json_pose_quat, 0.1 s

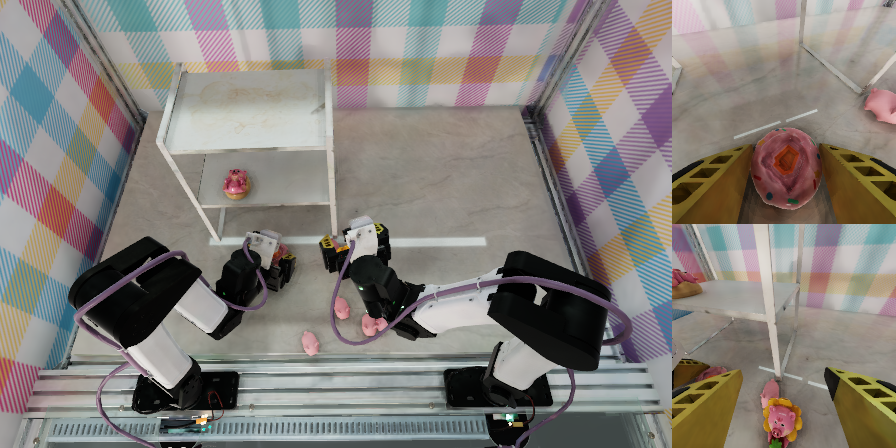R 286 -21 129, 92 29 -24, 30 -95 1, 82. L 297 150 19, 81 -29 -51, -35 -94 -1, 63. Camera -107 1 854, 50 1 -87, -1 -100 -1
{"right": {"position": [0.286, -0.021, 0.129], "rotation": [0.090, -0.779, -0.125, -0.608], "gripper": 0.082}, "left": {"position": [0.297, 0.150, 0.019], "rotation": [0.082, 0.855, -0.157, 0.487], "gripper": 0.063}}

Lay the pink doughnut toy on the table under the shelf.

{"left": {"position": [0.320, 0.164, 0.025], "rotation": [-0.001, 0.844, 0.003, 0.537], "gripper": 0.052}}
